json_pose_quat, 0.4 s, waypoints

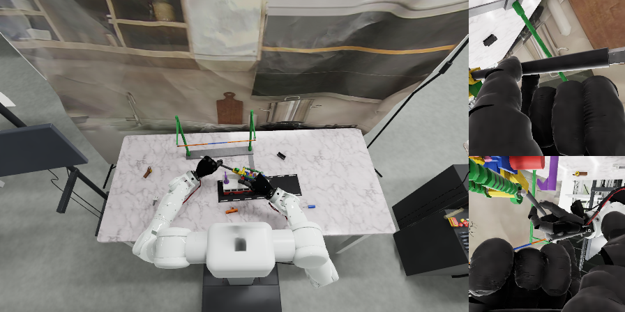R 353 -24 208, -1 86 -51, -73 -35 -58, 48, tips -11 -131 203, -15 -179 194, -12 -132 120, 20 -127 119, 24 -145 107. L 497 100 189, 33 -65 -69, 61 -41 68, 9, tips -4 149 203, -2 159 188, -15 134 118, 3 130 110, 11 131 104. Camera -185 2 1382, 52 1 -85, -2 -100 -2
{"right": {"position": [0.353, -0.024, 0.208], "rotation": [0.452, -0.797, 0.345, 0.204], "gripper": 0.048, "thumb": [-0.011, -0.131, 0.203], "index": [-0.015, -0.179, 0.194], "middle": [-0.012, -0.132, 0.120], "ring": [0.020, -0.127, 0.119], "little": [0.024, -0.145, 0.107]}, "left": {"position": [0.497, 0.100, 0.189], "rotation": [0.396, 0.840, 0.370, 0.021], "gripper": 0.009, "thumb": [-0.004, 0.149, 0.203], "index": [-0.002, 0.159, 0.188], "middle": [-0.015, 0.134, 0.118], "ring": [0.003, 0.130, 0.110], "little": [0.011, 0.131, 0.104]}}

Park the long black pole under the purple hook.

{"right": {"position": [0.352, -0.025, 0.207], "rotation": [0.451, -0.797, 0.345, 0.204], "gripper": 0.050, "thumb": [-0.010, -0.132, 0.203], "index": [-0.015, -0.178, 0.194]}, "left": {"position": [0.501, 0.110, 0.149], "rotation": [0.470, 0.791, 0.388, -0.056], "gripper": 0.000, "ring": [0.003, 0.130, 0.109]}}
